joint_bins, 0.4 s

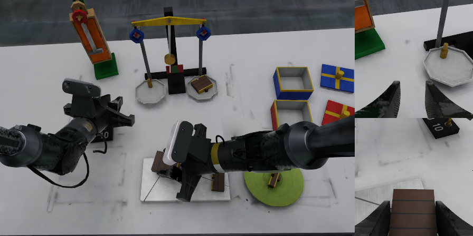R joints 46 107 -38 -47 -31 22, 223 49 50, 21 75 -62, 96 -27 -1, 46. L joints -18 105 -26 -2 -48 -4, 380 181 76, 85 -24 -48, -27 -96 1, 25. Camera 17 -2 569, 52 5 -85, -2 -100 -7

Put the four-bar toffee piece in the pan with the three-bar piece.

117 127 121 144 137 125 92 145 114 156 130 117 127 68
